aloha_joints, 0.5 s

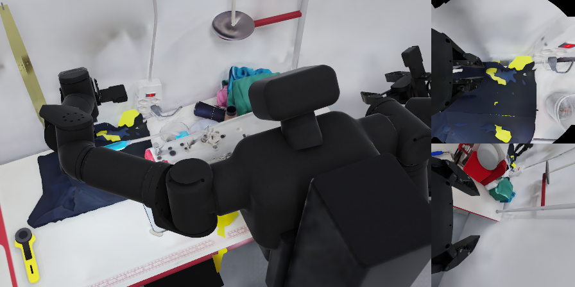R joints 13 -11 -46 -133 18 52 80, 377 -440 194, 77 31 -56, 37 -93 0, 108. L joints 97 135 75 -63 10 17 -54, 587 382 54, 18 1 -98, -98 -2 -18, 30. Camera -519 354 1352, 57 -20 -79, -32 -95 0
[1.692, 2.360, 1.306, -1.098, 0.171, 0.305, -0.942, 0.28, 0.223, -0.188, -0.807, -2.322, 0.309, 0.904, 1.400, 1.00]

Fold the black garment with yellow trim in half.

[1.579, 2.203, 1.307, -1.356, 0.145, 0.405, -1.003, 0.52, 0.223, -0.188, -0.807, -2.322, 0.309, 0.904, 1.400, 1.00]
